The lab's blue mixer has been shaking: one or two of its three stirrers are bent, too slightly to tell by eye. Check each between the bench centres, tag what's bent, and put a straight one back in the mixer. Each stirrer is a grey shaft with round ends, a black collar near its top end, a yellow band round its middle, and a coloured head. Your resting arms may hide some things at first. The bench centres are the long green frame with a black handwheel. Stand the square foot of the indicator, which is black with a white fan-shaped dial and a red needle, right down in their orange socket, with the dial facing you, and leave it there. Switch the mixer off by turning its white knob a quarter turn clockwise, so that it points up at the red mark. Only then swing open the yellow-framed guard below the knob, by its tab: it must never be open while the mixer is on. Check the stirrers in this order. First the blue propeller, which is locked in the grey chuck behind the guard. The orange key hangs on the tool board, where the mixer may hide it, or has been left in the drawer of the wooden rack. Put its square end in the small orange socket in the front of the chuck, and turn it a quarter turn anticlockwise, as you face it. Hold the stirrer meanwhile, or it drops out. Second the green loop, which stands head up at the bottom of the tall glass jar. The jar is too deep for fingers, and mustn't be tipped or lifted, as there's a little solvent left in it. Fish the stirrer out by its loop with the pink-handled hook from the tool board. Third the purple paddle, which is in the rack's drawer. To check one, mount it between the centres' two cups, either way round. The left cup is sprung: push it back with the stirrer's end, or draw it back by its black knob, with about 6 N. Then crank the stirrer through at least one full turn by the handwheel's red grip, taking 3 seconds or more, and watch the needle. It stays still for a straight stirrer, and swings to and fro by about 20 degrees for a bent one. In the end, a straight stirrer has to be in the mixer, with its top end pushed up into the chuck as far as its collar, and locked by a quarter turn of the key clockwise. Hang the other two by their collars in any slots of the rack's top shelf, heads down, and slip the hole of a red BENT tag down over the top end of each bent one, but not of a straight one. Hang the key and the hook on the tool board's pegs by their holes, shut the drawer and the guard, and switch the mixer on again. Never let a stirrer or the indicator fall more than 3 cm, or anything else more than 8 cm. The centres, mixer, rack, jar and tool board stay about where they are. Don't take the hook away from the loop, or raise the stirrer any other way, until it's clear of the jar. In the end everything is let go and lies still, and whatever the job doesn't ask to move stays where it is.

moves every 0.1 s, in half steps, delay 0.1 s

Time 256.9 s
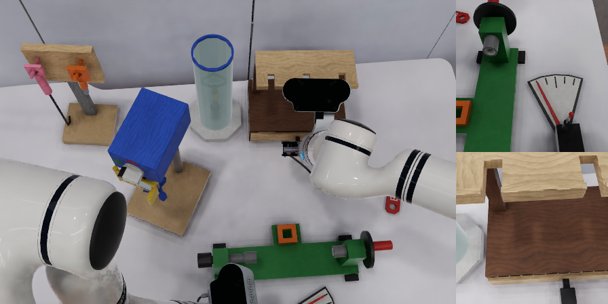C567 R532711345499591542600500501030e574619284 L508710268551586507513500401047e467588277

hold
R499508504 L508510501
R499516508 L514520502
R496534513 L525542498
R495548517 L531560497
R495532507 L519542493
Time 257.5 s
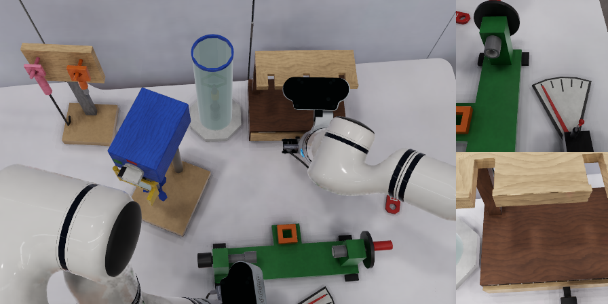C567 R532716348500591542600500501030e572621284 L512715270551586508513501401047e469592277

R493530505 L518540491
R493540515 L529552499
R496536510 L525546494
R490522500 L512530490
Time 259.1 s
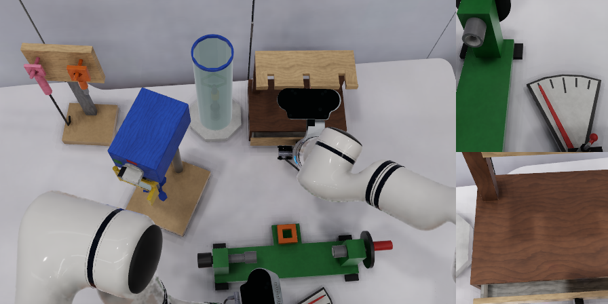C567 R531725347500591542600500500018e566626281 L517725268551586506514499401030e471602275

R504500438 L475466506
R503500442 L483476505
R502500462 L491484505
R503500470e520514487 L498492502
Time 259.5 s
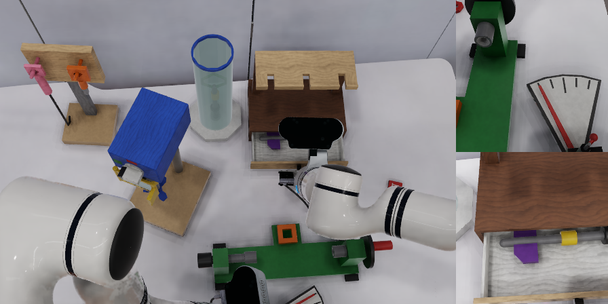C567 R531725335500591542600500500018e574627280 L512720268551586507514499401030e468597277

R503500468e518514487 L504494503
R503502470 L504496501
R504500478 L504498503
R503500482 L504498501
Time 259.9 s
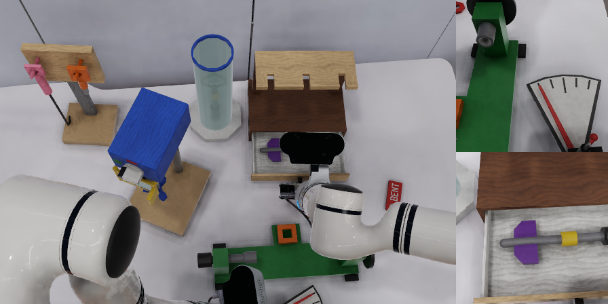C567 R531725329500591542600500500018e577629278 L512719269551586507514499401030e467596277

R502500488 L504498501
R502500490 L504498501
R502500488
R502500486
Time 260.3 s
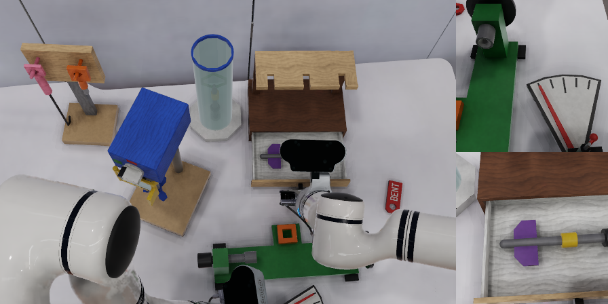C567 R531725327500591542600500500018e578630278 L512719269551586507514500401030e467596277

R502500486
R503500492
hold
hold
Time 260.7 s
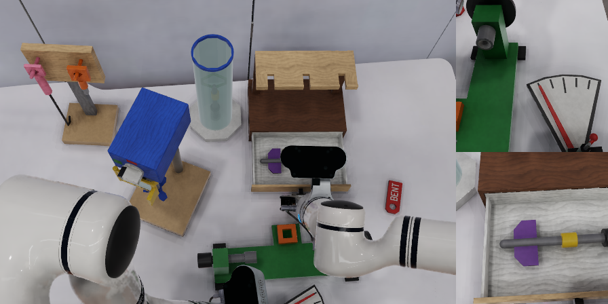C567 R531725324500591542600500500018e579630277 L512719269551586507514500401030e467596277

hold
R502500500500500500514
R502500500500500500512
R502500500500500500509
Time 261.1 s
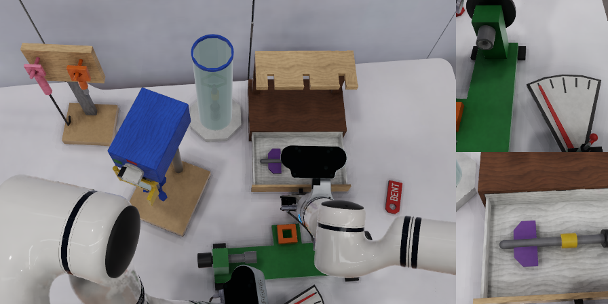C567 R532725325500591542600500501024e579630277 L512719269551586507514500401030e467596277

hold
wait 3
R498474488
R498446475500496502500
R492436476495484505494
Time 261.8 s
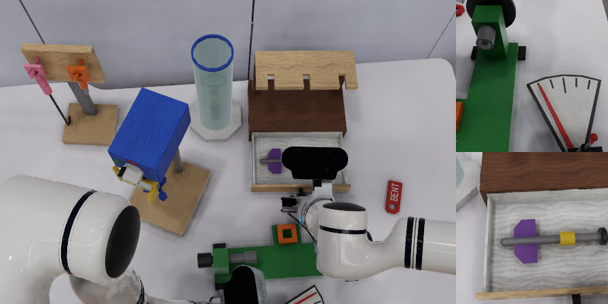C567 R531721322499591542600500502029e581628278 L512719269551586507514500401030e467596277

R488434484490474509494
R486434490490470513500
R485434491492468513500
R487436492492470513500 L494490509501498494490
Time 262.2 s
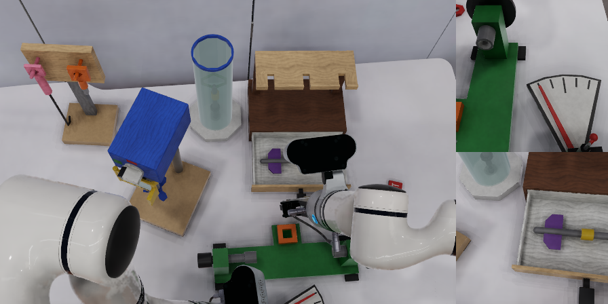C567 R527708317485593533597508522024e590619279 L512719269551586507514500401030e466596277

R484436489490470513500 L489478518502494488490
R484436489490470514500 L478462533504488478490
R482434489491470515500 L472448544505486468490
R486436490493472515500 L467442553504482466490
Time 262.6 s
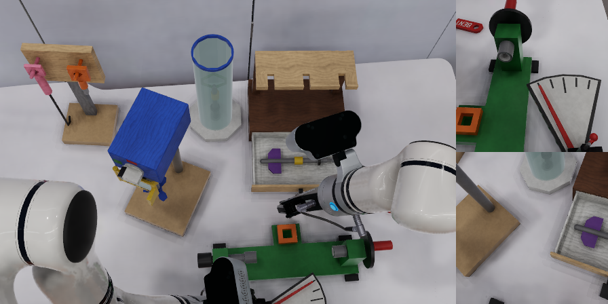C567 R523695313468593520587520545024e598609279 L510713273561578511518500402030e456597279

R482436489493470517500 L465442553504482466490
R482438489493472517500 L467446551507482467490
R484442485493474517500 L468452545509482469490
R485442481495472519500 L473458538509480471490
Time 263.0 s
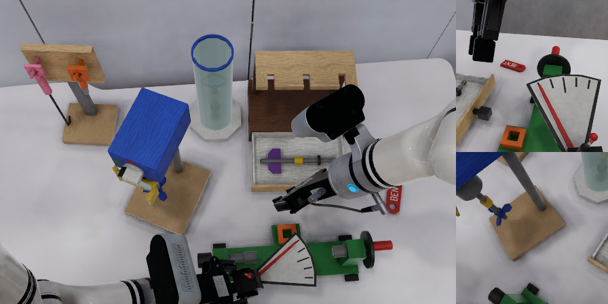C567 R518682310454588507570532563024e602604278 L505701284577560523530497405030e435599277

R485442481495472519500 L474464532508478473490
R486450486493476517500 L480474523509478479490
R488458488494480513500 L487482516509482483490
R486466488496484510500 L490490511504486487490
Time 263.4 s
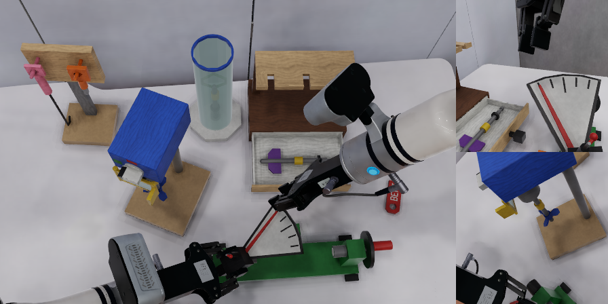C567 R515671307442581494551542575024e603604277 L500693290581544538543498410030e425606272

R489476492497490508500e489512504 L495494503503492492490
R491482494497490506500e489512504 L498494502508486491490
R493486493497490506500 L497494504510482487490
R491484492499492506500 L496500499506482487490
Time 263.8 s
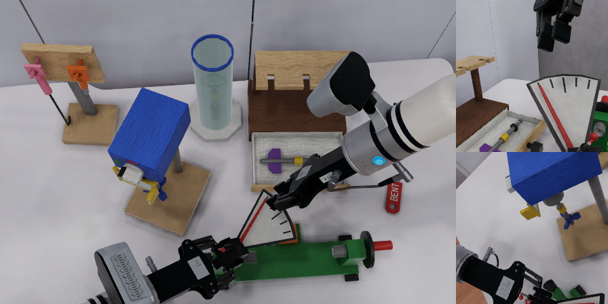C567 R513666306439578487542546578024e601605278 L499691293580536549552500415030e421612269

R494490497 L498500500503490492490
R498496500 L498500500508484491490
L497498504514474486490
L496504497513470484490
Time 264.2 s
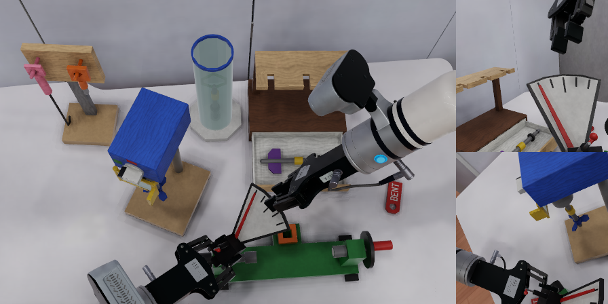C567 R513664305438577486539546579024e600605279 L498691294575526561562502422030e419622263

L499502496515468484490
L498500498515468482490
L501502496515470482490
L501500496517470485490
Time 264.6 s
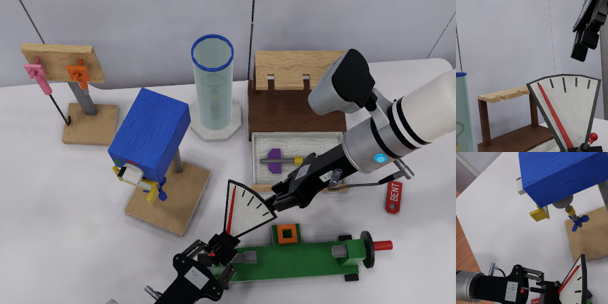C567 R513664305438577486539546579024e600605279 L495691295561510579579504439030e422639250

L503498494515470482490
L505498495510478486490
L507498495508486489490
L507498497505494495490
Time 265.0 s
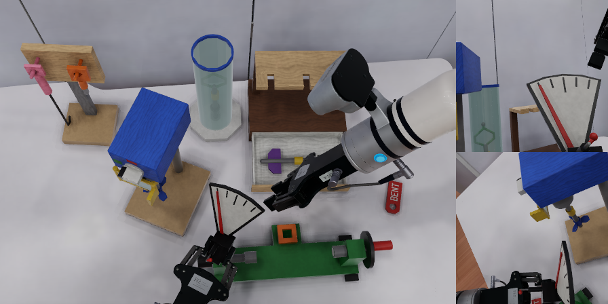C567 R513664305438577486539546579024e600605279 L494691296545497589589501455030e430650238

L509498495
L507496497
L504496499
L504498499
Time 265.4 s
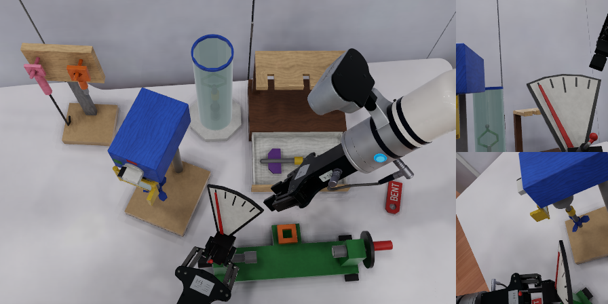C567 R513664305438577486539546579024e600605279 L495691295544495590590501456030e433651236

L504498499
L504498499
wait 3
R494508499
R488514498
R479526494
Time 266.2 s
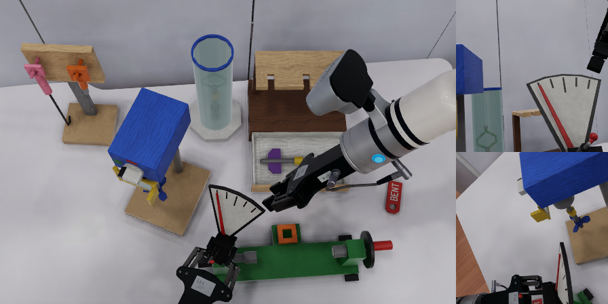C567 R512665305437577486539547579024e600606279 L495690295544495590590501456030e433651236

R473532493
R475528492
R479522492
R481518493500500502500
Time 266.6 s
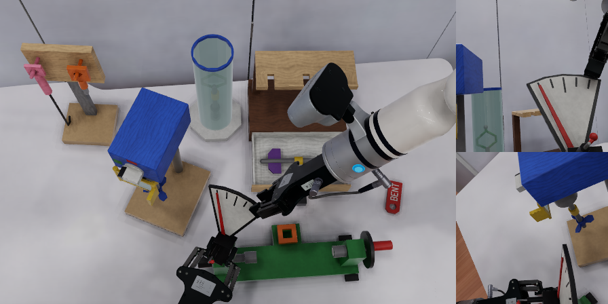C567 R507670304438577486539547579024e597609280 L495690295544495590590501456030e433651236

R485516493
R488514496
R490514496
R492512497
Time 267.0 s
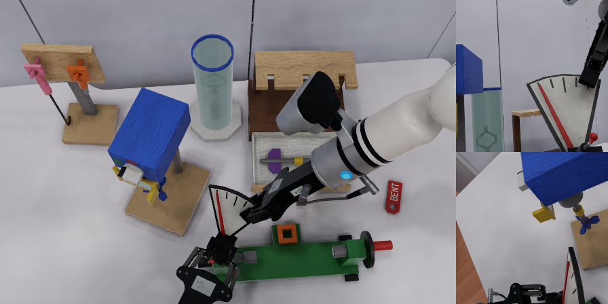C567 R504673303437576486538547580024e596611280 L495690295544495590590501456030e433651236

R492512499
R492514499
R496510499
R498504500498500500476
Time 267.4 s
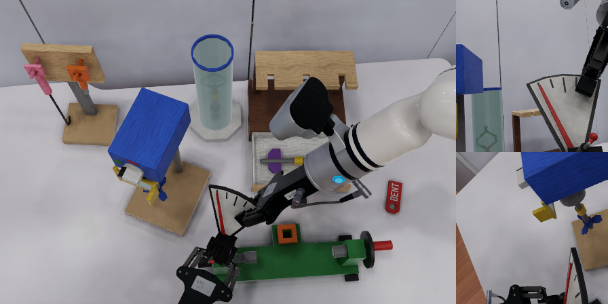C567 R503675303437576486538547580024e595612280 L495690295544495590590501456030e433651236

R500502500498500500476
R500500500500500500488
R500500498500500500495
R500502498500500500495
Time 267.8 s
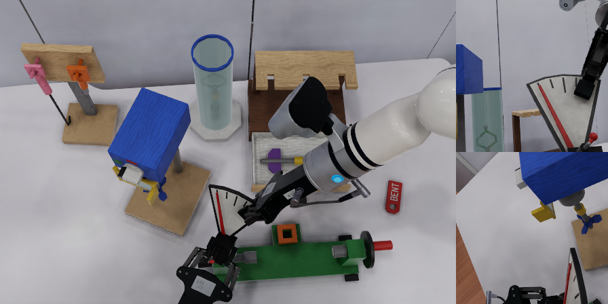C567 R503675303437576485539547579005e594612280 L495690295544495590590501456030e433651236

R500502498500500500495
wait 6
L500500500500500500517
L500500500500500500517
L500500500500500500514
hold
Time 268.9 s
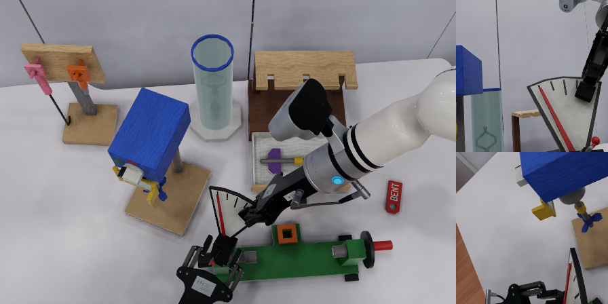C567 R503676303437576485539547579005e594612280 L495690295544495590590501456044e433651236

hold
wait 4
L490502484
L483502467
L472502449498500498500
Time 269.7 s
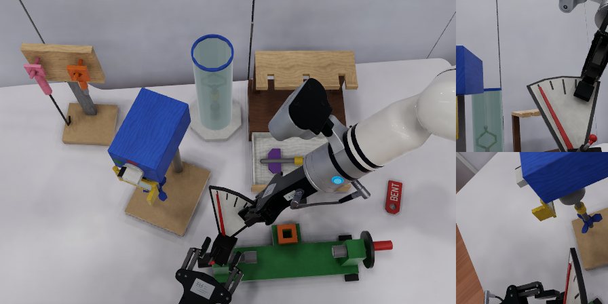C567 R503676303437576485539547579005e594612280 L495690293544495590590500456045e432652235

L463502441497500495500
L469502454
R508500503504496499495 L471494481492498487485
R515502507511492498495 L470484495488498474485e469490493
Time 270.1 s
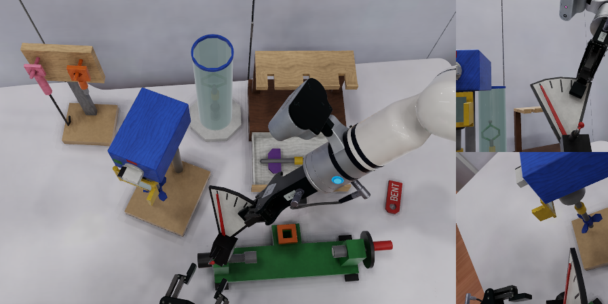C567 R503676303437576485538547580005e595612280 L489690284544495590590495456043e429652230

R531506511519482497495 L468480507486500471490e463484502
R540508515525476496495 L470482511484502471500
R548516516527476494495 L471480518484502471500
R548522516527474494495 L471478518485500469500
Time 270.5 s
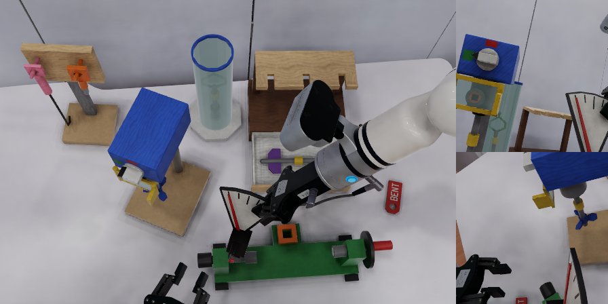C567 R509677305440579488527534590005e597612279 L483687285542495590586470458031e423649230

R550530514525474494495 L471476518485500469500
R550534514525476494495 L470476519485500469500
R552540517526476492495 L470476519485500469500
R550544514524474492495 L470478519484500471500
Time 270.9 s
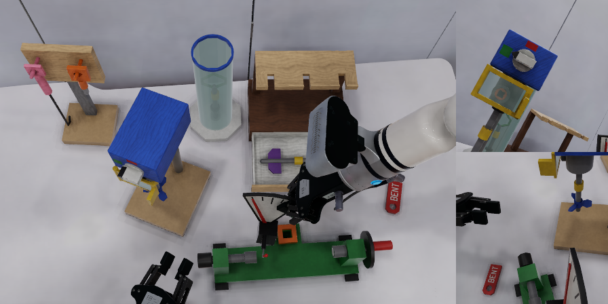C567 R518683308446584493509514599005e601613276 L478682289541496591575445464031e417645234

R542550513519478493495e507530483 L470478519484500471500
R535556512515484494495e503536482 L470478519487500469500
R518536499507490497495 L470478519487500469500
R505512497 L471476518485500469500
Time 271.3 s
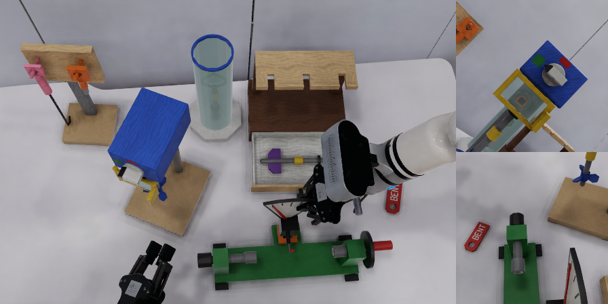C567 R526693311450587497494501600005e602617274 L472678292540497591559424472031e412640237

L470476519485500469500
L470478519486498471500
L470478519486498471500
L471478518485500469500
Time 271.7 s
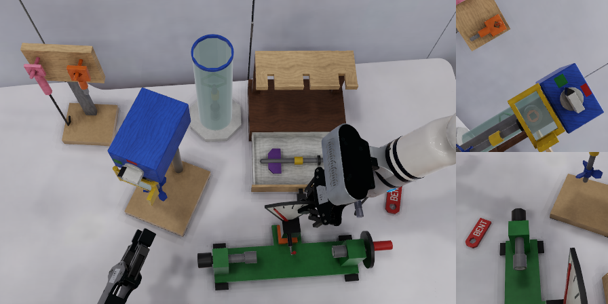C567 R527693310450587496493500600005e602617273 L467673296539498592539410482031e408634240

L471478518486500471500
L475480518488500474500
L482486513493500483500
L484490510494500487500
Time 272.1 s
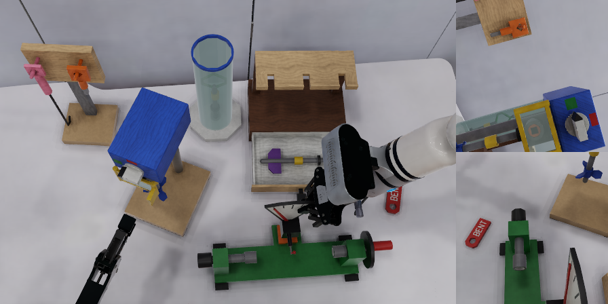C567 R527693310450587496493500600005e602617273 L462669299538499592518402491031e404629242

L487490508492500487500
L489490508494500489500
L489490508494500489500
L491494507495500491500
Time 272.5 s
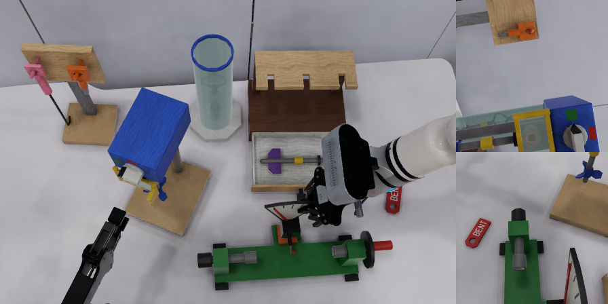C567 R527693310450587496493500600005e602617273 L459667301538499592508400496031e403626243

L491492507495500491500
L491492507496500489500
L491494505497500493500
L495498503
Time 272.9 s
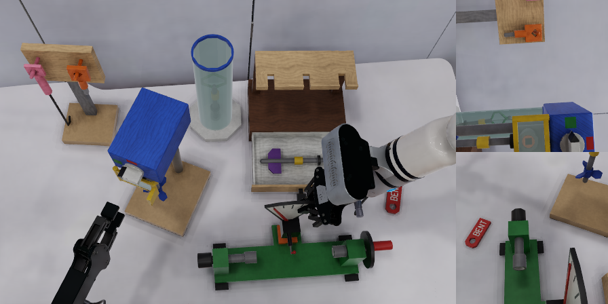C567 R527693310450587496493500600005e602617273 L458666302538500593500400500031e402623243

hold
hold
hold
R500502502
R500504502
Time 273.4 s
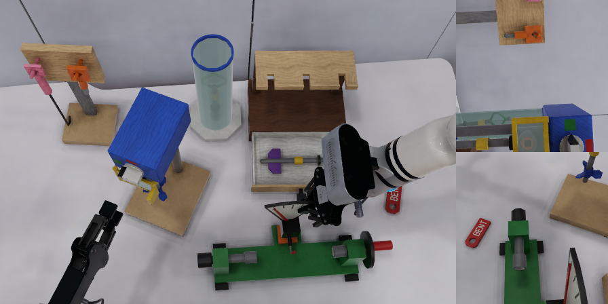C567 R527693310450587496493500600005e602618273 L457665302538500592500400500031e401623243

R500510500
R500512500
R502514500
R502514498
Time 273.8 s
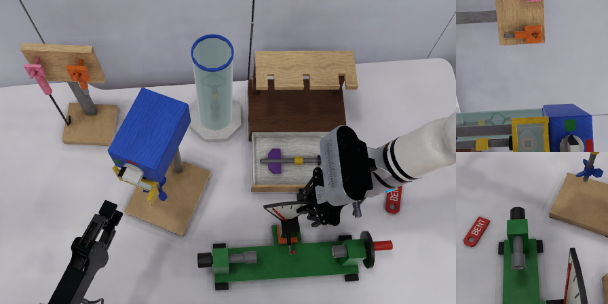C567 R526695311450587497493500600005e602618273 L457665302538500592500400500031e401623243

R502516498
R500518498
R500500500
R500500500500500500495
